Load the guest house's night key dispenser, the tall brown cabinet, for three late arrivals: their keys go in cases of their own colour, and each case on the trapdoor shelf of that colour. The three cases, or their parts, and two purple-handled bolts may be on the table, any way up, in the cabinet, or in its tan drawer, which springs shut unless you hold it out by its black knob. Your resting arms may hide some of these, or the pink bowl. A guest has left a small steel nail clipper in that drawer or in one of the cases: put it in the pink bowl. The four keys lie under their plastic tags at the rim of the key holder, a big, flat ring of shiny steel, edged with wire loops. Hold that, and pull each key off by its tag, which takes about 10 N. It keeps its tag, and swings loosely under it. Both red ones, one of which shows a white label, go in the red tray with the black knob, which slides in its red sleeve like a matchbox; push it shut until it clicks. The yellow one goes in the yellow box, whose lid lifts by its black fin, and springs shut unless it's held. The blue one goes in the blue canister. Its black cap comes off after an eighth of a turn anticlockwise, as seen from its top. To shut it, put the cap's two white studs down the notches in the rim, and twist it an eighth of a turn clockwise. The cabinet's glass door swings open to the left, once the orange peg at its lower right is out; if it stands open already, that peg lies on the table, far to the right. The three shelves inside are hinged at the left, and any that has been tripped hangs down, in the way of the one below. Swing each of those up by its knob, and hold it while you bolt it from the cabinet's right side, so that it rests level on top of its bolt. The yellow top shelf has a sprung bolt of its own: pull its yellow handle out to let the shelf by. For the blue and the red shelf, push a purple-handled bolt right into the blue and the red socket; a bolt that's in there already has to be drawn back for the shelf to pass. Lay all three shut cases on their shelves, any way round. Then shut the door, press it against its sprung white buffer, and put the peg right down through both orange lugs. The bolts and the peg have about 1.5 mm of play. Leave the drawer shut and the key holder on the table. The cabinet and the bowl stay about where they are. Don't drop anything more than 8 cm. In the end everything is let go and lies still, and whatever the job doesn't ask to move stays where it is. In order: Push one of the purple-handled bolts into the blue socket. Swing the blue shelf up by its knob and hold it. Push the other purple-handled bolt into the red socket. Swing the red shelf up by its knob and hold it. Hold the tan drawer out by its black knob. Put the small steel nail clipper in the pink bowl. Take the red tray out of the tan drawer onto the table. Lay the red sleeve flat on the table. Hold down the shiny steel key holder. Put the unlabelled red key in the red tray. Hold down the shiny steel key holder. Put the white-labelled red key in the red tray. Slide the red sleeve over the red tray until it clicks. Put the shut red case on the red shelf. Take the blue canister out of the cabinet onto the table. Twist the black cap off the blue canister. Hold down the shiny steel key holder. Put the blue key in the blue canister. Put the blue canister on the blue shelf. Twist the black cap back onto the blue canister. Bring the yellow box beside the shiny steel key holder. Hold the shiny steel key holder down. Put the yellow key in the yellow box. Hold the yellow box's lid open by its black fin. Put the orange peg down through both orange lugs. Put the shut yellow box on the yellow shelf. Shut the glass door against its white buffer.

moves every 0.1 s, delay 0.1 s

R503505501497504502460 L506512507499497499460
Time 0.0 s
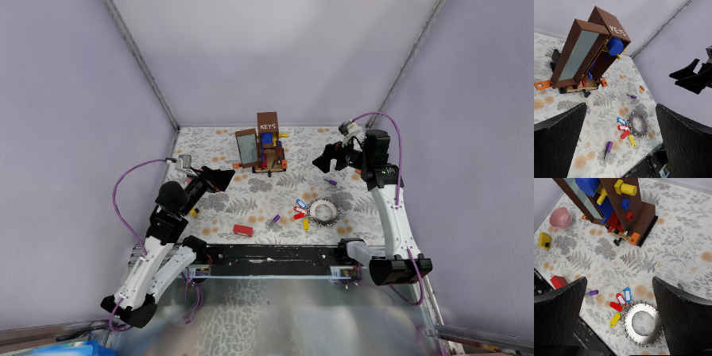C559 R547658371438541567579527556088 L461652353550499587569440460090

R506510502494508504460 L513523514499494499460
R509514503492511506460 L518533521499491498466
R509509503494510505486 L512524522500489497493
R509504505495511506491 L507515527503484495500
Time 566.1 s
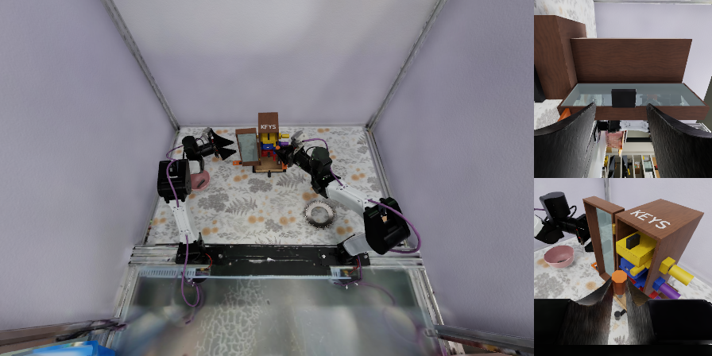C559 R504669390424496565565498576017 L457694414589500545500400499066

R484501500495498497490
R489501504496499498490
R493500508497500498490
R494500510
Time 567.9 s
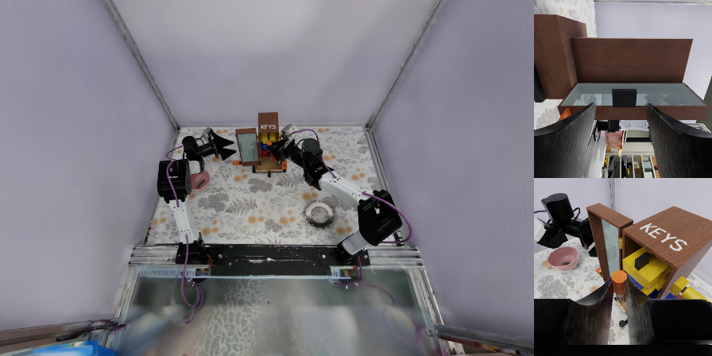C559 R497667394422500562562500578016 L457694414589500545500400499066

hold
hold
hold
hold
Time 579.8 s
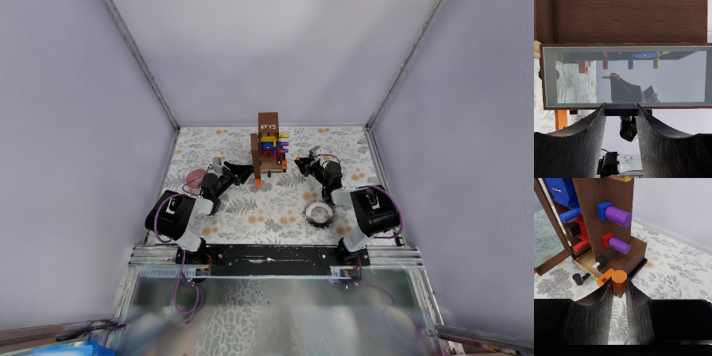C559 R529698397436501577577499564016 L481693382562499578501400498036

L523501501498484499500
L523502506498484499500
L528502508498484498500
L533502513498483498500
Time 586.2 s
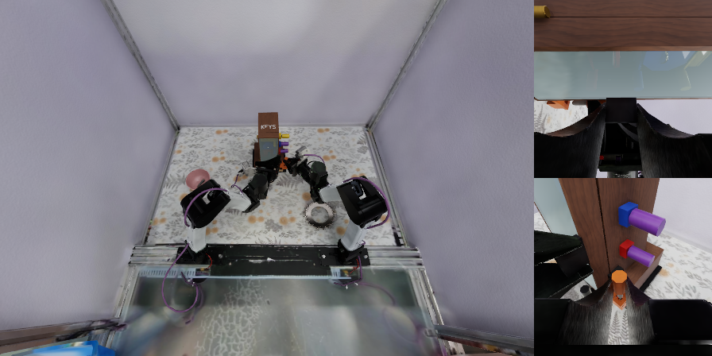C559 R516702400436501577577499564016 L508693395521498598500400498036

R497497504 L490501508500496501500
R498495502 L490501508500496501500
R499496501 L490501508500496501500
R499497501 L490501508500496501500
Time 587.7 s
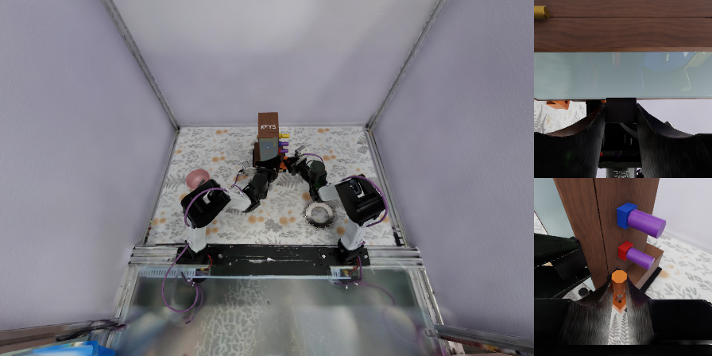C559 R515702401436501577577499564016 L509693396521498598500400498036

R501507498499500500490 L490501507500496501500
R502511497 L490501507500496501500
R503514497 L490501507500496501500
R503515496 L490501507500496501500
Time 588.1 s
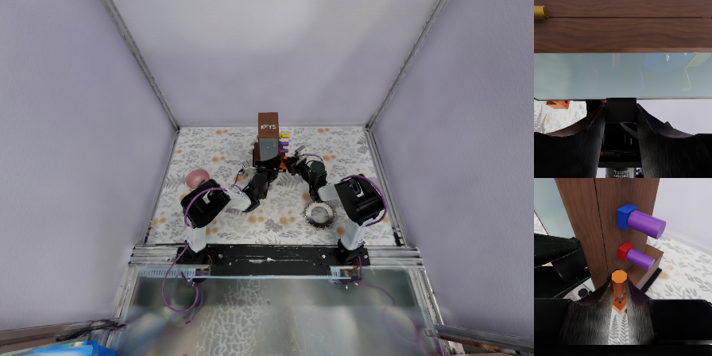C559 R515702402436500577577499564016 L509693396522498598500400498036

R504515495 L490501507500496501500
R506512494 L490501507500496501500
R508510493 L490501507500496501500
R509510492497500499490 L490501507500496501500
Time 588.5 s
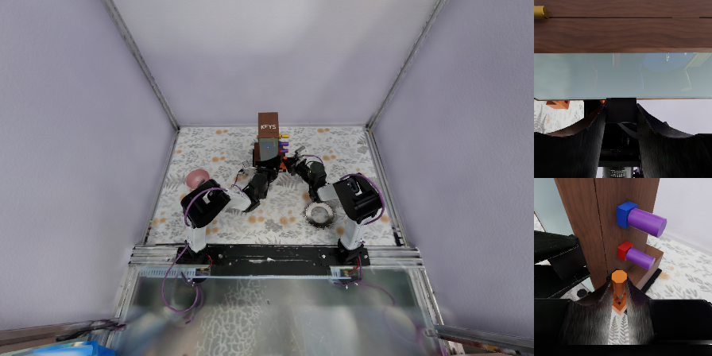C559 R515703402436499577577498564016 L509693396522498598500400498036

R508510491497500499490 L490501507500496501500
R508509491 L490501507500496501500
R508507491 L490501507500496501500
R506508493 L490501506500496501500
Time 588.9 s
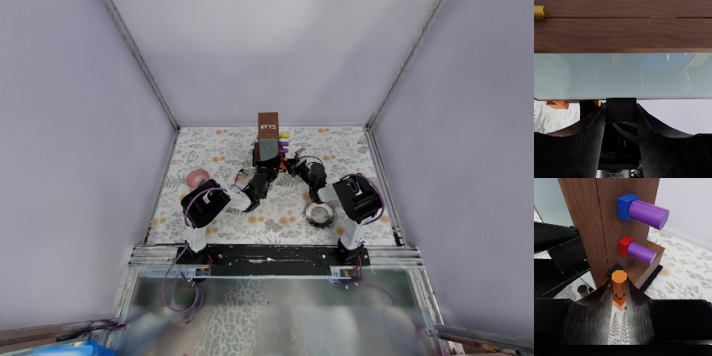C559 R516704401436500577577499564016 L509693396522498598500400498036

R505509496 L490501506500496501500
R503512496 L490501507500496501500
R502515497 L490501507500496501500
R502522496495499498490 L490501506500496501500
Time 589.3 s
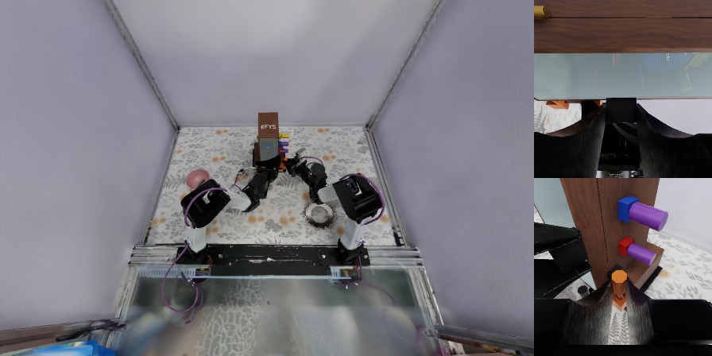C559 R516704401436499577577498564016 L509693396522498598500400498036

R503527494494499497490 L490501506500496501500
R503530493492500497490 L490501507500496501500
R503533492491499496490 L490501506500496501500
R504535491490499496490 L490501506500496501500
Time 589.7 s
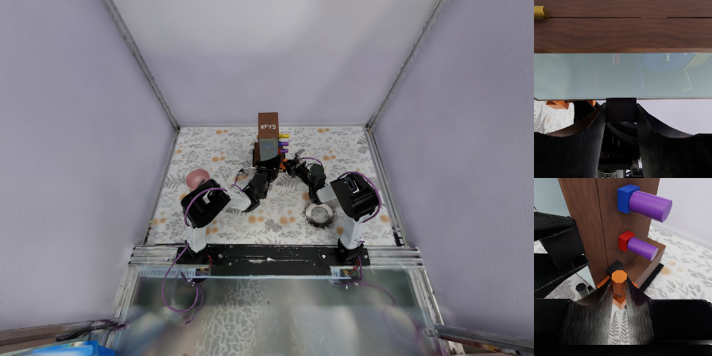C559 R516707401436500577577499564016 L509693396522498598500400498036

R505536491490500495490 L490501507500496501500
R504536491489500495490 L490501507500496501500
R503532493490500496490 L490501506500496501500
R502529495491500496490 L490501506500496501500
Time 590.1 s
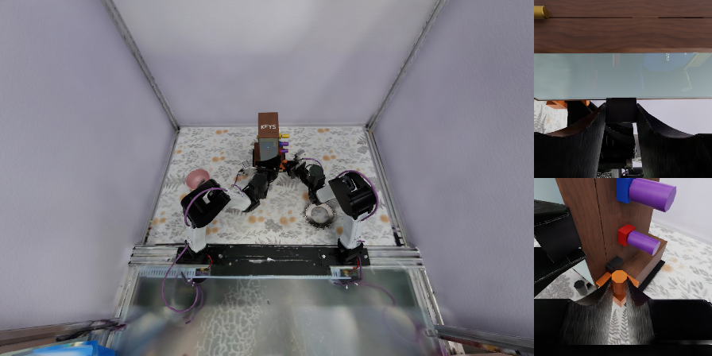C559 R516709401436501577577499564016 L509693396522498598500400498036

R501527497491500496490 L490501507500496501500
R501525497492499496490 L490501506500496501500
R501525496491499496490 L490501507500496501500
R503525494491500496490 L490501506500496501500
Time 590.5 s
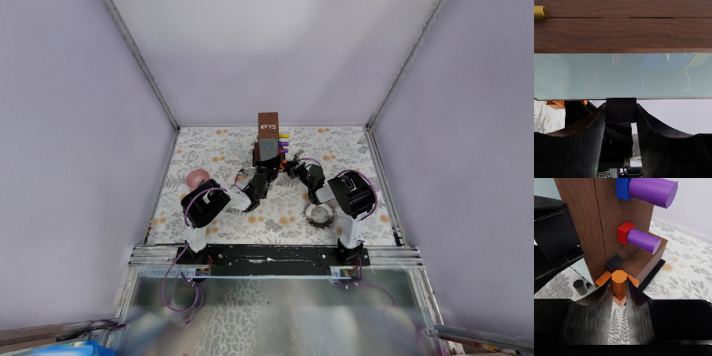C559 R515710401436501577577499564016 L509693396522498598500400498036

R506525492491500496490 L490501506500496501500
R505526492491500496490 L490501506500496501500
R505526492491500496490 L490501506500496501500
R505526492491500496490 L490501506500496501500
R505526492491500496490 L490501506500496501500
R505526492491500496490 L490501506500496501500
R505525492491500496490 L490501506500496501500
R505525492491500496490 L490501506500496501500
R504524492492499496490 L490501506500496501500
R504524492491499496490 L490501506500496501500
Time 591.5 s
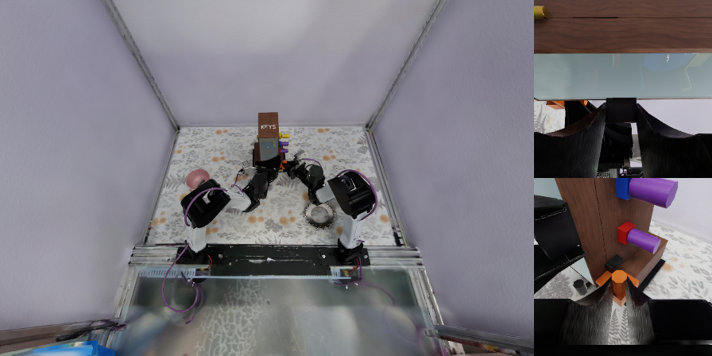C559 R515710401436501577577499564016 L509693396522498598500400498036

R502512497495500498490 L490501506500496501490
R500500503499500500490 L490501506500496501490
R500493505501501501490 L490501506500496501490
R499488506503501501490 L490501506500496501490
R499488506503500501520 L499500501500500501490
R499488506503500501520 L508500495501504500490
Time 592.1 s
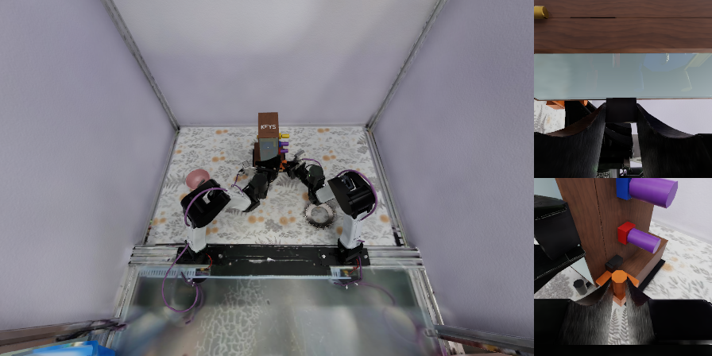C559 R515710401436501577577499564017 L509693396522498598500400498036

R499488506503500501519 L507500495501504500490
R499486506504500502500 L507500495501504500490
R508490494502500501500 L507500496501504500520
R517495483501500500500 L506500496501504500520
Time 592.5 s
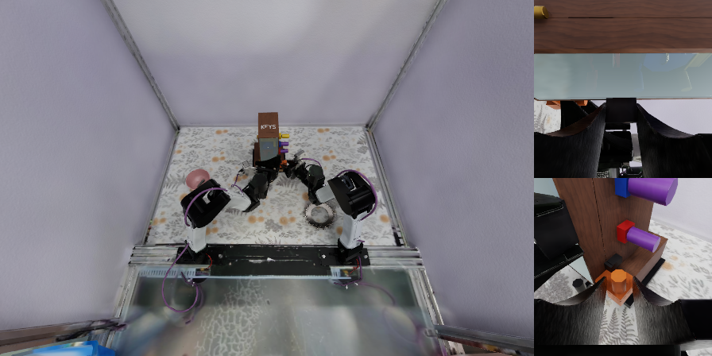C559 R516710401437502577577499563035 L509693396522498598500400498037

R521497478 L506499495501504500517
R526494472 L507497494501503500500
R523487472503499501500 L507497494501503500500
R515477479506499502500 L507497494501503500500
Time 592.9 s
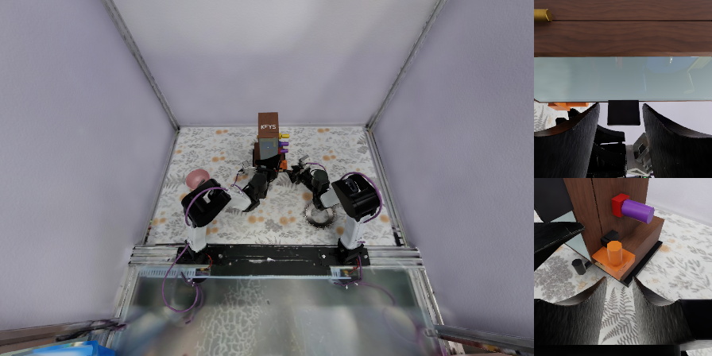C559 R523715395438508578579501562035 L508694396522498598500400498055

R507473489508498503500 L503499486500501500500
R500478496508498503500 L500501480499500500500
R500485498506498502500 L498502475499499500500
R500485498506498502500 L498502474
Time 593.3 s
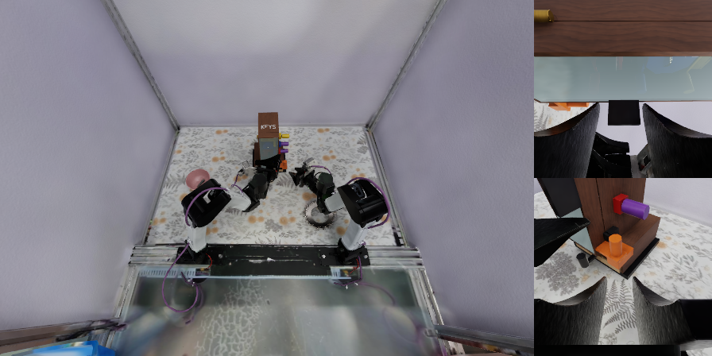C559 R525712391438506579579501562035 L508695396520499598501400498055

R500484499506498502500 L500496473500500499500
R500484499506499502500 L501495473
R499484499506499502500 L502495473499502499500
R499483500506499502500 L503495473
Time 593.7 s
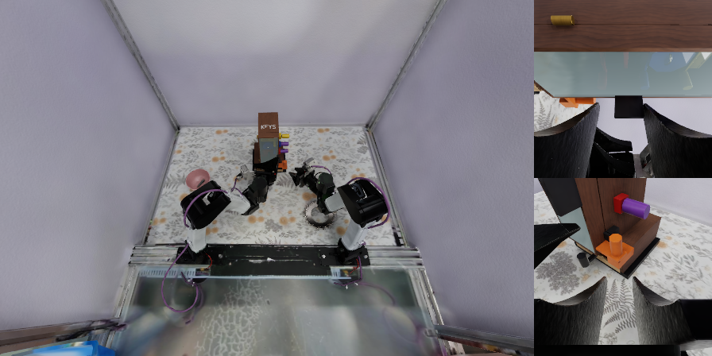C559 R525712391438506578578501562035 L506696393516499599501400499056

R499483500506499502500 L503495474499502499500
R499483500506499502500 L504496474
R499483500506499502500 L504497475
R499483500506499502500 L504498479500503500500
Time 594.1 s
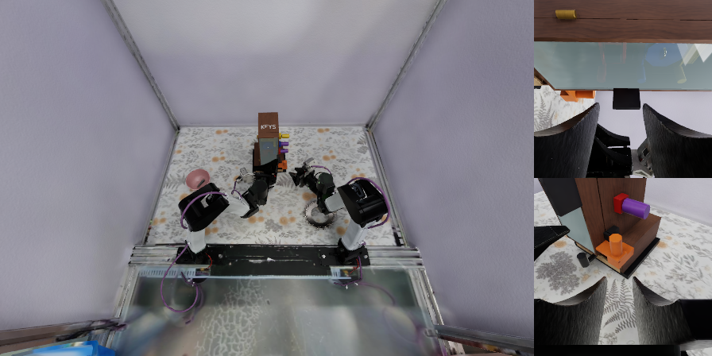C559 R525712391438506578578501562035 L505695390514500599500400500056

R499483500506499502500 L504497482500504500500
R499484500506499502500 L505496483500504500500
R499488500505499502500 L506496483500505500500
R500494500 L506496483500505500500
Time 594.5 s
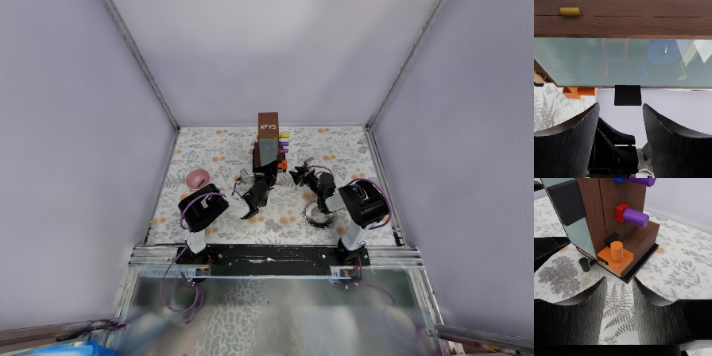C559 R525708391438502578578500562035 L505695389514500599500400500056

L506496483500505500500
L506496483500505500500
R501502500 L506496483500505500500
R501502500 L506496483500505500500
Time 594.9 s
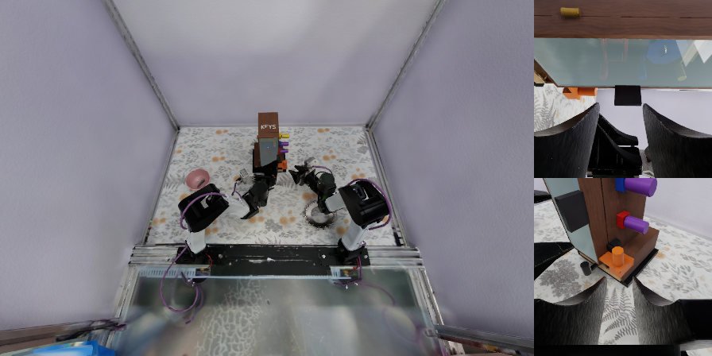C559 R525707391437500578578499563035 L505695389514500599500400500056

R501503500 L506496483500505500500
R501503500 L506496483500505500500
R501503500 L506496485500504500500
R501504500 L506497490500503500500
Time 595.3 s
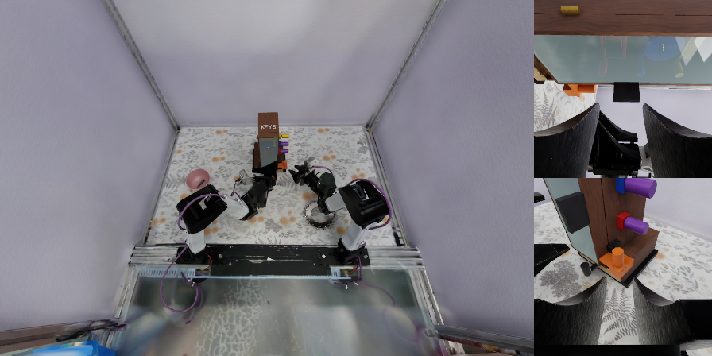C559 R525707391437499578578499563035 L505695387515500599500400500056

R501504500 L503501496
R501504500 L501504499
R501504500 L500503500
R501504500 L499503500
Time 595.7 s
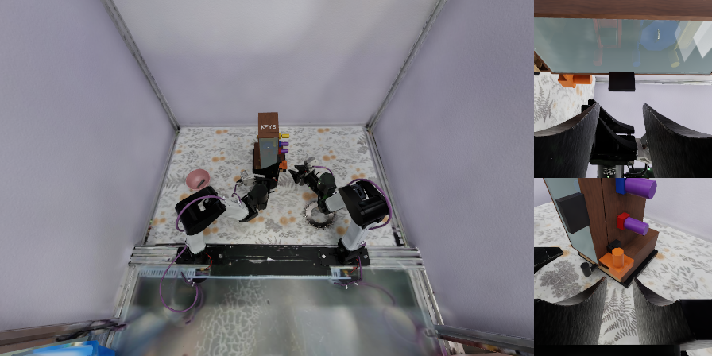C559 R525706391437499578578499563035 L507693385517499598499400499056

R501504500 L500503500
R501504500 L499503500
R501504500 L500503500
R501504499 L500503500
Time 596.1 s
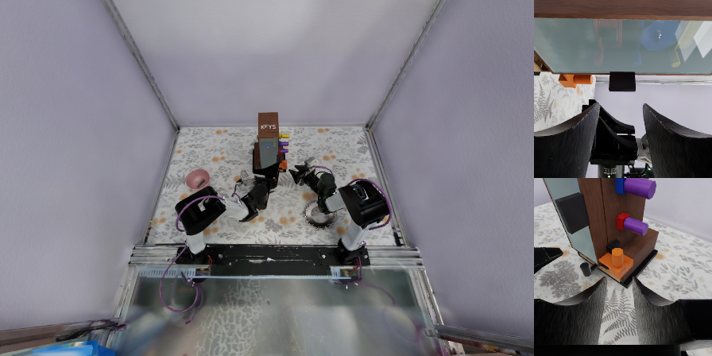C559 R525706391437499578578499563035 L507694385517499598500400499056

R500504499 L500503500
R500504499 L500503500
R500504499 L500503500
R500504499 L500503500
